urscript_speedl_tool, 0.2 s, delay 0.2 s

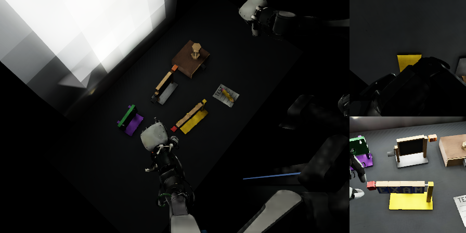R 319 820 631, -19 98 -7, -37 0 93, 30, tips -48 -100 66, -48 -44 71, -30 -74 2, -42 -74 -12, -52 -71 -29. L -25 900 195, 44 82 38, -66 0 75, 26, tips 11 -95 77, 11 -43 78, 18 -73 14, 36 -72 6, 55 -70 -2. Camera 1011, 0 96 29, 100 0 0

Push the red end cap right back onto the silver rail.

speedl(in_tool([0.000, 0.000, 0.000, 0.00, 0.00, 0.00]), a=5) # right
rq_move(160) # right
set_thumb([0.000, 0.000, 0.000]) # right
set_index([0.000, 0.000, 0.000]) # right
set_middle([0.000, 0.000, 0.000]) # right
set_ring([0.000, 0.000, 0.000]) # right
set_little([0.000, 0.000, 0.000]) # right
speedl(in_tool([-0.002, 0.000, 0.004, 0.02, 0.00, -0.03]), a=5) # left
rq_move(249) # left
set_thumb([0.006, 0.035, -0.011]) # left
set_index([0.002, -0.029, -0.010]) # left
set_middle([0.000, 0.000, 0.000]) # left
set_ring([0.000, 0.000, 0.000]) # left
set_little([0.000, 0.000, 0.000]) # left
